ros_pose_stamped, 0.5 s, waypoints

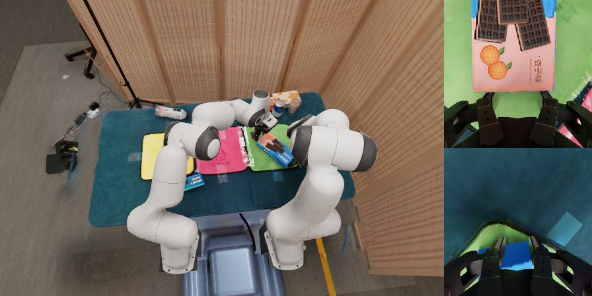R 360 -349 34, -6 31 -95, -63 73 28, 33. L 533 -192 38, -13 -10 -99, -67 74 1, 52. Camera -144 24 1228, 46 0 -89, -3 -100 -2
right_pose: {position: {x: 0.3603, y: -0.3494, z: 0.0337}, orientation: {x: -0.332, y: 0.929, z: 0.160, w: 0.026}}
right_gripper: {position: 0.0328}
left_pose: {position: {x: 0.5326, y: -0.1925, z: 0.0381}, orientation: {x: 0.359, y: -0.930, z: 0.023, w: 0.077}}
left_gripper: {position: 0.0518}

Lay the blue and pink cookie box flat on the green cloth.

right_pose: {position: {x: 0.3555, y: -0.3515, z: 0.0645}, orientation: {x: -0.336, y: 0.928, z: 0.159, w: 0.031}}
right_gripper: {position: 0.0329}
left_pose: {position: {x: 0.5372, y: -0.1804, z: 0.0801}, orientation: {x: 0.349, y: -0.933, z: 0.031, w: 0.079}}
left_gripper: {position: 0.0516}
